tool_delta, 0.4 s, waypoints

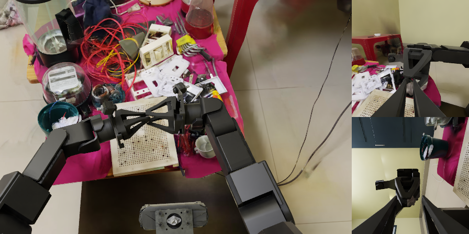R -69 907 621, -100 0 -9, 0 100 0, 43. L -83 901 615, 93 0 37, 37 0 -93, 11. Camera 1094, 0 83 57, 100 0 0

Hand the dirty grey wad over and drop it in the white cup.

R500499500501500500477 L500500500500500499489
